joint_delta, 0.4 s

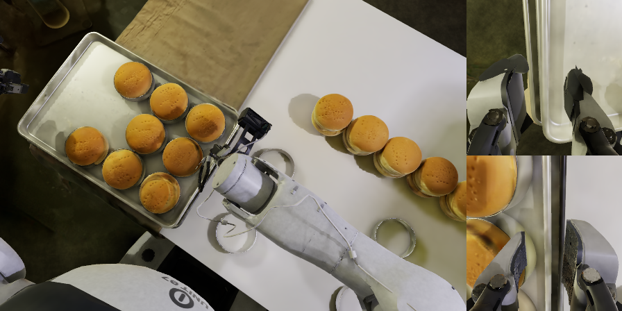R joints -4 -77 -15 -96 70 52 -10, 379 106 99, 29 38 -88, 2 -92 -39, 26. L joints -65 -18 133 -68 -26 -52 -4, 240 648 109, 40 -27 -88, 2 -95 30, 25. Camera 238 -7 904, 18 11 -98, 54 -84 0

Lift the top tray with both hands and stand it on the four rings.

R493488490518493489501499 L507524474503518518492501
